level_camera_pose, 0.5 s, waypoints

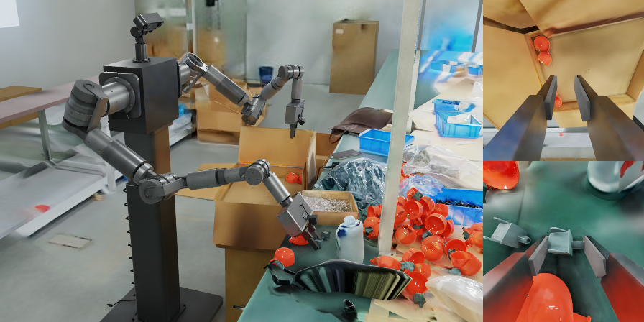R 241 776 1364, 60 77 -23, -36 0 -93, 40. L 240 659 2163, -5 100 3, -37 1 -93, 19. Camera 1093, 0 34 94, 100 0 0
R560694591560577477464500407040 L560665791495600503463501407019

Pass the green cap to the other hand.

R561694591559577477464501407027 L556661780495600503461500408025
